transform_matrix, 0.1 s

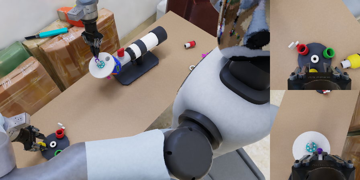R 540 31 671, -19 16 -97, 94 30 -14, 11. L 438 423 531, -14 -23 -96, -87 50 0, 40. Camera -15 357 1415, 36 -37 -86, -72 -70 0
right matrix: -0.272 0.943 -0.193 0.540 0.939 0.304 0.160 0.031 0.209 -0.137 -0.968 0.671; gripper: 0.011
left matrix: -0.479 -0.867 -0.136 0.438 -0.836 0.498 -0.230 0.423 0.267 0.004 -0.964 0.531; gripper: 0.040

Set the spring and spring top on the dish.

right matrix: -0.272 0.942 -0.194 0.539 0.939 0.304 0.159 0.033 0.209 -0.139 -0.968 0.667; gripper: 0.000
